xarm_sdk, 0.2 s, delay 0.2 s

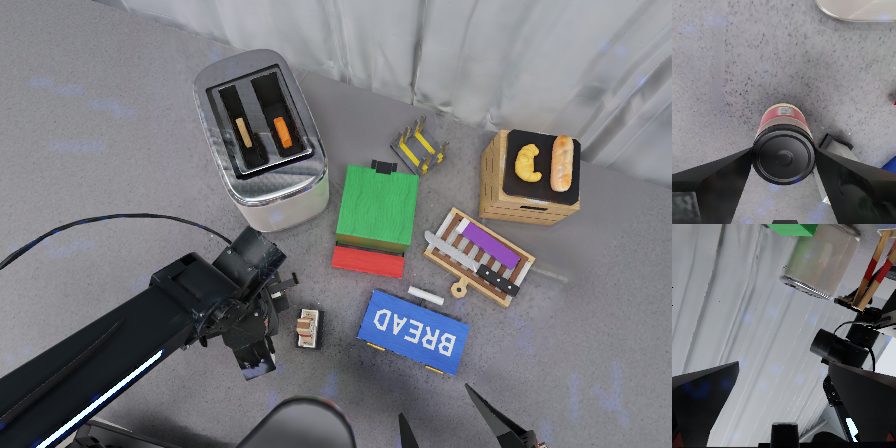R 208 -124 269, 76 65 -9, -63 67 -40, 81. L 264 147 104, 4 -1 -100, 59 -80 3, 54. Camera 245 5 797, 25 7 -97, 27 -96 0
right.set_servo_cartesian([207.5, -124.2, 269.4, -102.9, 66.1, -61.2])
right.set_gripper_position(833)
left.set_servo_cartesian([264.0, 146.9, 104.1, 178.4, -1.3, 36.4])
left.set_gripper_position(552)

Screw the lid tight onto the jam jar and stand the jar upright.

right.set_servo_cartesian([206.0, -123.4, 262.2, -107.3, 66.4, -64.8])
right.set_gripper_position(830)
left.set_servo_cartesian([263.0, 148.1, 92.6, 178.3, -1.1, 36.0])
left.set_gripper_position(130)
